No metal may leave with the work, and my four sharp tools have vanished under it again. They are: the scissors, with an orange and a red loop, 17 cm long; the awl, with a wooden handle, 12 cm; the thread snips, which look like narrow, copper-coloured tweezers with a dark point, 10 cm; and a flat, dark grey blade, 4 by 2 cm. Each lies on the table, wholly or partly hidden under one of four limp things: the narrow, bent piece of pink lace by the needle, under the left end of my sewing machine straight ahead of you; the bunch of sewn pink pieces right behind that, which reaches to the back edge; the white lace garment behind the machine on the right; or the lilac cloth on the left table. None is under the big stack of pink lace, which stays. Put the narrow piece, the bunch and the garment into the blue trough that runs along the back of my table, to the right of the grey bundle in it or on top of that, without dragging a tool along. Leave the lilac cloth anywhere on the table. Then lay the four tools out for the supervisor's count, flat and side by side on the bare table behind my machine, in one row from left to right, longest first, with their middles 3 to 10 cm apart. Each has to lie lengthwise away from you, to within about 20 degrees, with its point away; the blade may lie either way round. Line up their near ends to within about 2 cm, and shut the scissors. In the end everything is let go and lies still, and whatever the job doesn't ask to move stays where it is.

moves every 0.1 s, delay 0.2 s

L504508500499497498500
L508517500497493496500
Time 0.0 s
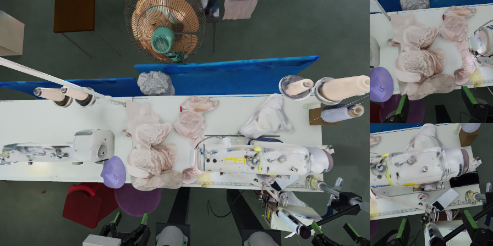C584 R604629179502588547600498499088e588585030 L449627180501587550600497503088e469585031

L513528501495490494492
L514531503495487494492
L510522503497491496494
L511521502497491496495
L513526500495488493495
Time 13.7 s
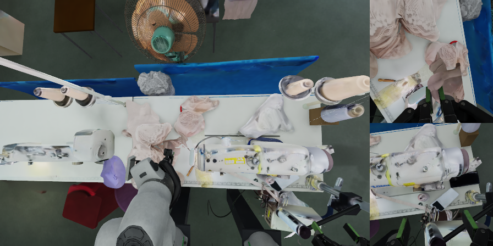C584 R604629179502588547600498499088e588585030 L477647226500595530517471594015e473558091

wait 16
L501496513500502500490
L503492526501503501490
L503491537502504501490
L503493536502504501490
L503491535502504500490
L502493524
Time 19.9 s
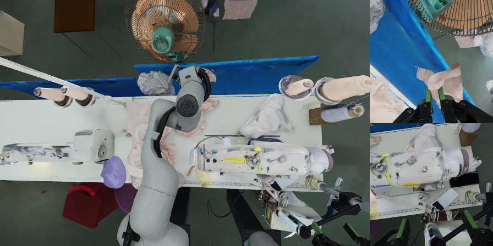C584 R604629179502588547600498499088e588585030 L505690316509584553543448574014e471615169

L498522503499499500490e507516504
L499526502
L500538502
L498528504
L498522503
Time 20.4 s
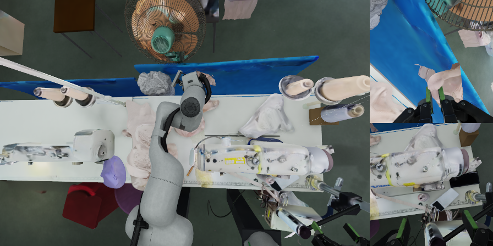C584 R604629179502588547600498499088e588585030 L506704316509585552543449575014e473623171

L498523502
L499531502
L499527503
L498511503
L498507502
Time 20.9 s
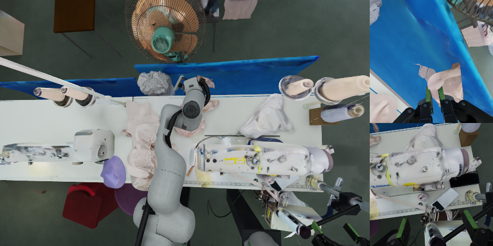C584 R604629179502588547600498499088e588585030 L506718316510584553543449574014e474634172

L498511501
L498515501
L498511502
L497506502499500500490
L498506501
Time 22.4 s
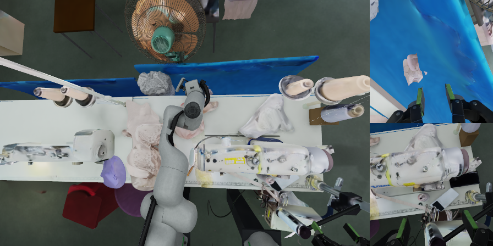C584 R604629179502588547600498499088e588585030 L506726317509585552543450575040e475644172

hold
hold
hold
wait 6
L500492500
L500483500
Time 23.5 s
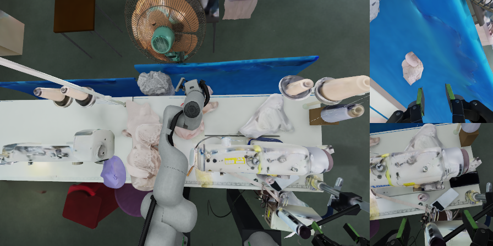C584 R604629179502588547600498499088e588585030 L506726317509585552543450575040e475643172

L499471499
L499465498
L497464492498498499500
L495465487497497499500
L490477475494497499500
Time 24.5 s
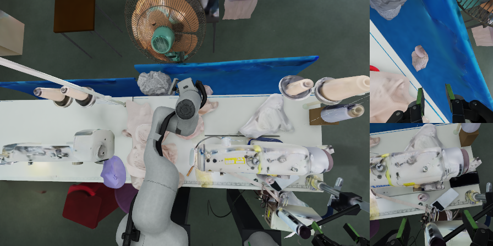C584 R604629179502588547600498499088e588585030 L500704301509592539535461585037e468609167

L486499466491495498500
L486501466491496497500
L487501466492496497500
L486503466495497498495e494475485
L487504465497498499495e497475483
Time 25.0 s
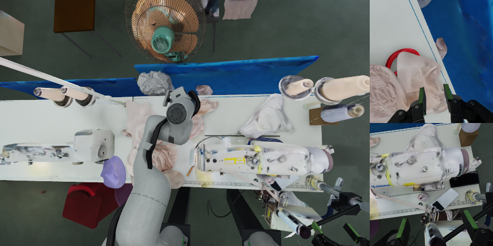C584 R604629179502588547600498499088e588585030 L494704285511596526527472592035e464598161

L489505466498499499500
L486506467
L485506467499499499500
L487506467
L487505467
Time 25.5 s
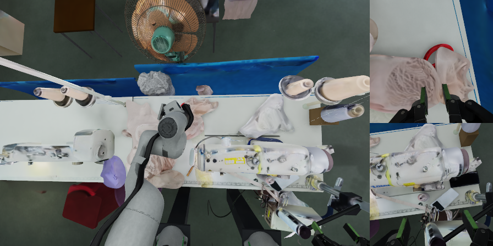C584 R604629179502588547600498499088e588585030 L487708266512597522524476594030e460586153

L486506467500499500500
L487506469
L492503481
L494502485
L494502485499499499500
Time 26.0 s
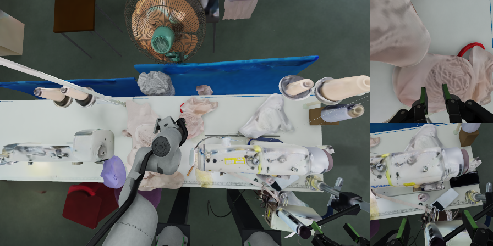C584 R604629179502588547600498499088e588585030 L482711253512597522524476594030e458580147

L492503483
L493501487
L496501490
L497501492
L496501492
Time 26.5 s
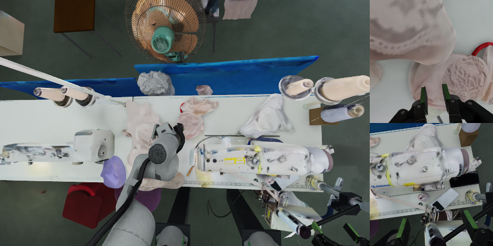C584 R604629179502588547600498499088e588585030 L481712247513597521523477594030e456578144

L496501492
L496500492
L496500493
L497500496
L498500498
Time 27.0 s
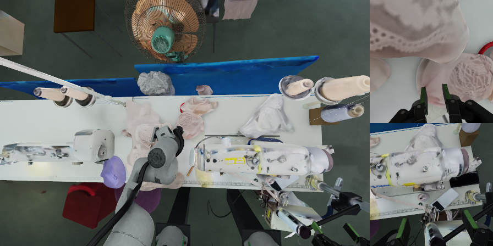C584 R604629179502588547600498499088e588585030 L479713244513597521523477594030e456577143

hold
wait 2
L498502497
L498504495500502501500
L498505495501503501500
L498504497
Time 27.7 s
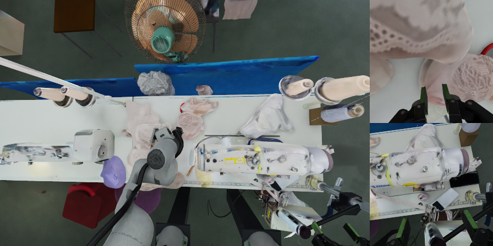C584 R604629179502588547600498499088e588585030 L479714242513597521525477594030e456576143

L497505496501502501500
L498506496500503501500
L498506496500503501500
L498505497
L499506498
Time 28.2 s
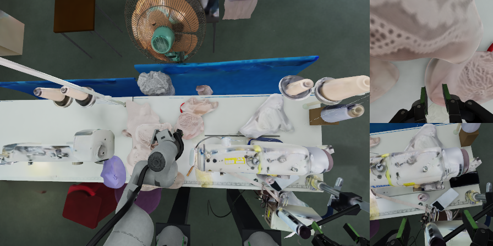C584 R604629179502588547600498499088e588585030 L478716240513597521530476593030e456577143

L499507499
L499508501
L499507501
L500507501
L500507501
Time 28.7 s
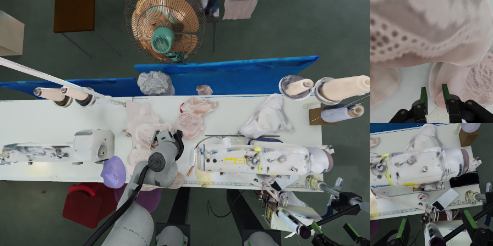C584 R604629179502588547600498499088e588585030 L478719239513597521530476592030e455578145

L499507502
L499507502
L499508501
L500500500
L500500500
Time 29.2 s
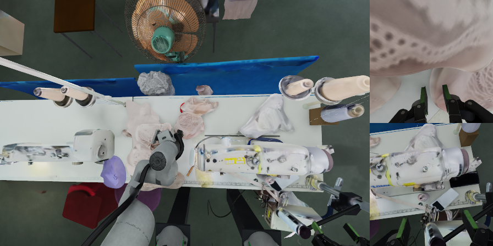C584 R604629179502588547600498499088e588585030 L478722240513597521530476592030e455579146

hold
hold
hold
L500503499
L500504499
L500503500500500500470
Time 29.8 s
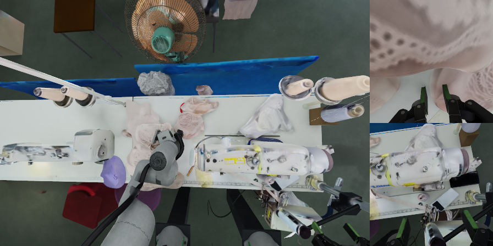C584 R604629179502588547600498499088e588585030 L478721240513597521530476592030e455580146

L500502500500500500470
L499503499500500500474
L499504497499500500483
L499505497499500500491
L499504498499500500491
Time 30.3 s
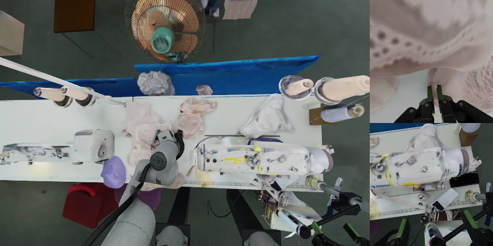C584 R604629179502588547600498499088e588585030 L478721240513597522530475592009e455580146

L499504498499500500491
L499504498
L499504498
L499504498
L499504498
L499504498
L499504498
L499504498
L499504498
L499504498
L499504498
L499504498
L499504498
L501494501
L503485505
L507468511
L510458514
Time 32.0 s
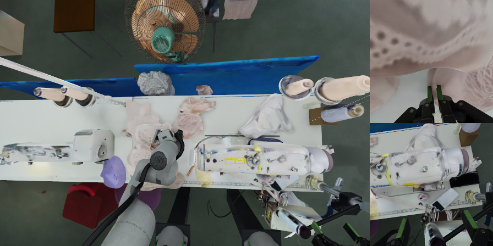C584 R604629179502588547600498499088e588585030 L479719241513597521530476592009e456578145

L511454517500500500492
L511455519501500501492
L511455522501501501492
L512454523501501502492
L512453524501500502492
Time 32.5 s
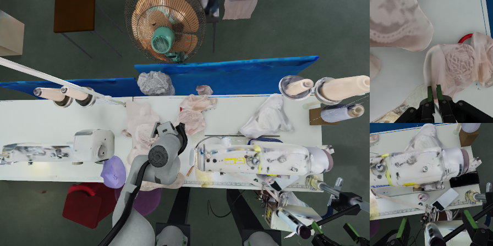C584 R604629179502588547600498499088e588585030 L484696251511597523531475592009e459573139

L511453524501500502492
L511453524502501502492
L511453524502501502492
L512454524501500502492
L512453524501500502492
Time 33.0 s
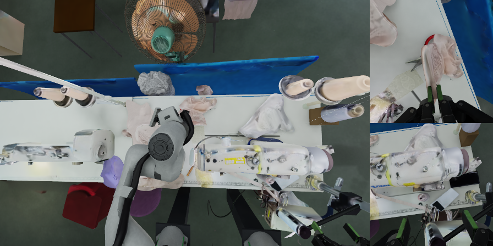C584 R604629179502588547600498499088e588585030 L490672264509596526533472590009e462572137

L511454526501501503492
L511455526501501503492
L512454526501500502492
L512453526502500502492
L507473515
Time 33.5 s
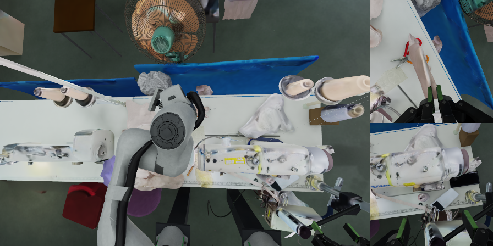C584 R604629179502588547600498499088e588585030 L497647277505596529535472589009e465575141

L502492504
L499503500
hold
L500497500
L500498499
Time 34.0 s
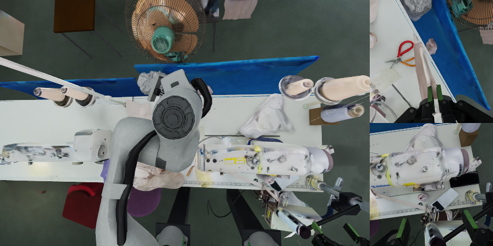C584 R604629179502588547600498499088e588585030 L498641281503596529536471589009e467578145

hold
hold
hold
hold
hold
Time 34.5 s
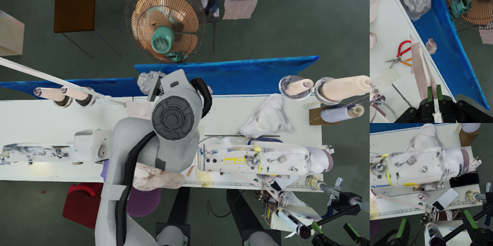C584 R604629179502588547600498499088e588585030 L498640281504596529536471589009e467578145

hold
hold
hold
hold
hold
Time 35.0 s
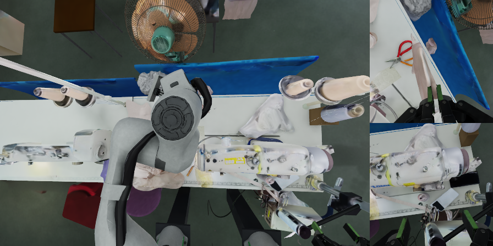C584 R604629179502588547600498499088e588585030 L498640281504596529536471589009e467578145

hold
hold
hold
hold
hold
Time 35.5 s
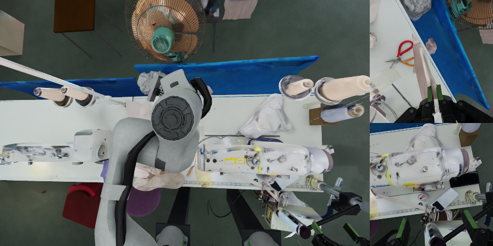C584 R604629179502588547600498499088e588585030 L498640281504595529536471589009e467578145

hold
hold
hold
hold
hold
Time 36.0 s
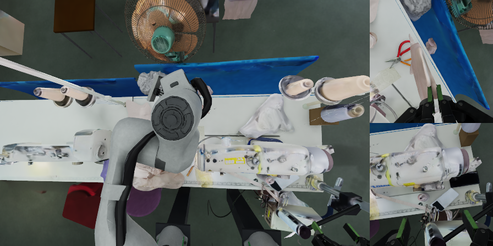C584 R604629179502588547600498499088e588585030 L498640281504595529536471589009e467577145

hold
hold
hold
hold
hold
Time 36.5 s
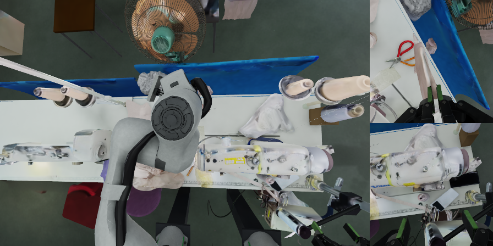C584 R604629179502588547600498499088e588585030 L498640281504595529536471589009e467577145

hold
hold
hold
hold
hold
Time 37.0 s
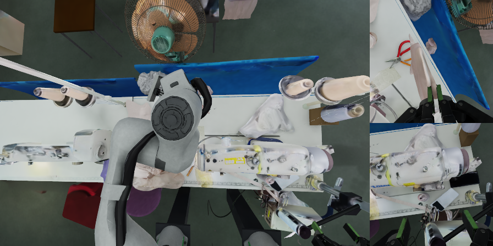C584 R604629179502588547600498499088e588585030 L498640281504595529536471589009e467578145

hold
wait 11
L504501512503501499492
L507501524506502499492
L509503534508503499492
L510504537508503500492
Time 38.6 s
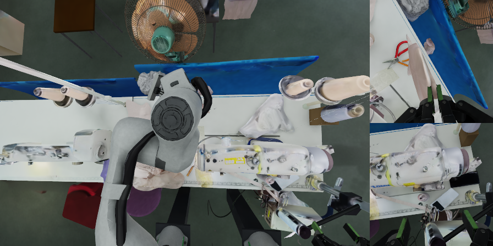C584 R604629179502588547600498499088e588585030 L499640285505594534537467587009e467580147

L510502536508502500492
L510503535508502500492
L510504536509502500492
L509505536509502500492
L508516529506502500492
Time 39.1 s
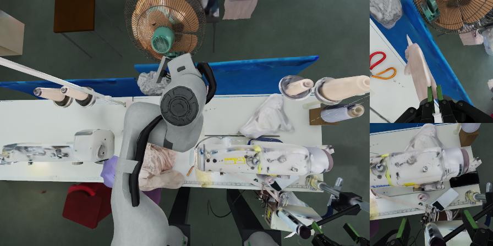C584 R604629179502588547600498499088e588585030 L504642304508588547541454579009e469590156

L506525522504502500492
L505528518503501500492
L503529511
L502532504499500501492
L501534501
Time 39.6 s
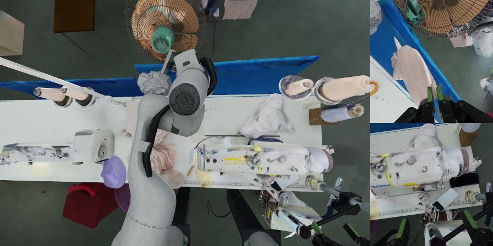C584 R604629179502588547600498499088e588585030 L507654314510584553542448574009e471602164

L500534501
L501535501499500501492
L501535500
L502534502498500500492
L502534502
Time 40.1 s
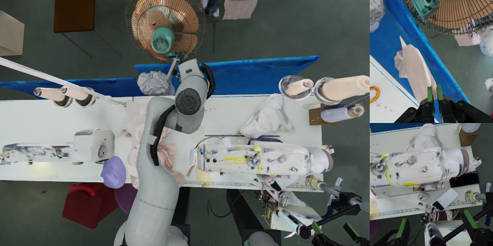C584 R604629179502588547600498499088e588585030 L507675314510586550543451576009e471609167

L501534502499500501492
L501534501499500501492
L502535501
L501534502499499500492
L501535502499500501492
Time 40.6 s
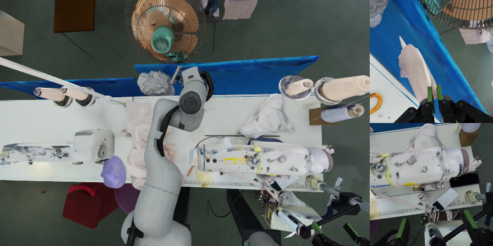C584 R604629179502588547600498499088e588585030 L507691314510587548543453577009e472617169

L502530502499500501492
L502525502
L501520501499500500492
L500511501
L501509501e508509500
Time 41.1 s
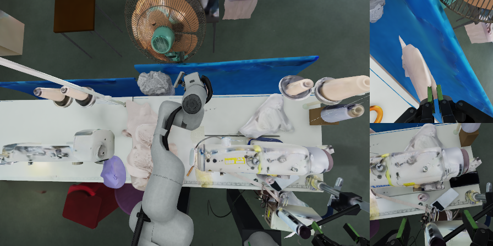C584 R604629179502588547600498499088e588585030 L508707314510588546543454578009e473626171

L502510500e508508500
L503512500
L501509501
L499507502500499501492
L501506501
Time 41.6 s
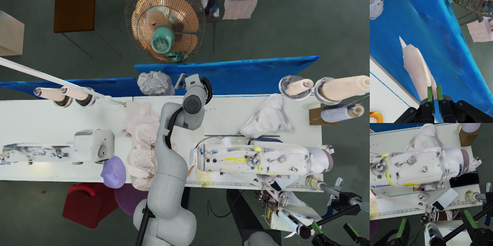C584 R604629179502588547600498499088e588585030 L508712314510588546543455578009e475630172

L502507500
L501508500499500501492
L500505501
L501503501500500501528
L502500500500501500528
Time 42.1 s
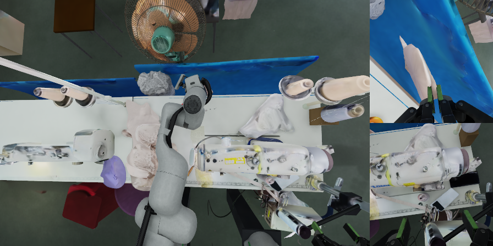C584 R604629179502588547600498499088e588585030 L508715314510589545543456579009e475632172

L501500500500500500526
L500501500500500500517
L501501500500500501508
hold
hold
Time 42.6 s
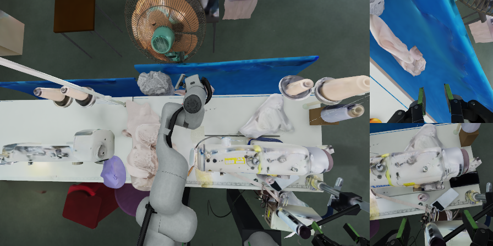C584 R604629179502588547600498499088e588585030 L508715314510589545543456579037e475634172

hold
hold
hold
hold
hold
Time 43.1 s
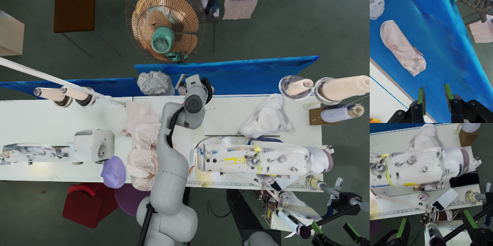C584 R604629179502588547600498499088e588583032 L508715314509589545543456579036e476633172

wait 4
R495507509498502500494 L500491500
R490514518496503501494 L500482500
R486520528495504501485 L496476493499501501500
R486518529495504502490 L491478487499502502500
R486517527496504501492 L488480485499503502500
R491510517498502501500 L493489490
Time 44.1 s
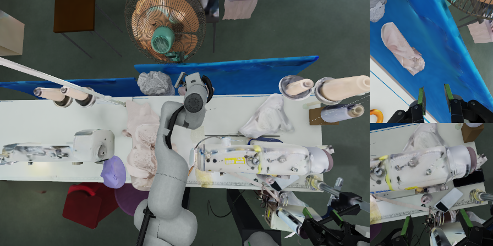C584 R599636188503591540600499493071e588575041 L507706312508589544545457578036e475626171

R491510518497503500492 L490496483499504502500
R489512521496504501492 L484499475499506504500
R485517530494504501495 L476495469499506505500
R491511522496503501500 L484494479499503503500
R492508519497503500494 L489497479499504503500
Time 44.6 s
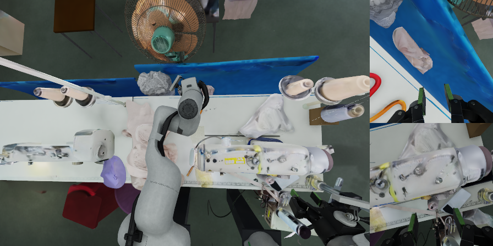C584 R592644200504594533599500487063e587566058 L499702303506591542553462575036e470610167

R489509520496504500494 L486499476499506504500
R486517529494504500495 L477495469498506505500
R493511523496503500500 L483494479499503503500
R494507520497503499495 L488497480499504503500
R490508520496504499495 L485499475499506504500
